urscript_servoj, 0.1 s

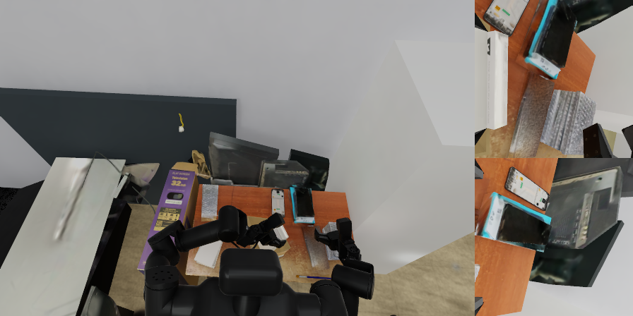R joints 22 -13 -28 -153 1 69 40, 365 -337 197, 81 18 -56, 26 -96 6, 107. L joints -43 22 -62 -121 68 64 29, 339 -141 150, 34 -66 -68, -89 -45 -1, 84. Camera -86 23 1310, 57 3 -82, 6 -100 1
servoj([0.3845, -0.2346, -0.4807, -2.6620, 0.0133, 1.2103, 0.7018]) # right
rq_move(0) # right
servoj([-0.7493, 0.3840, -1.0854, -2.1039, 1.1931, 1.1224, 0.5093]) # left
rq_move(55) # left

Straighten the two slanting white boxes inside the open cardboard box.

servoj([-0.7135, 0.4364, -1.1230, -2.1576, 1.0937, 1.0095, 0.4482]) # left
rq_move(154) # left
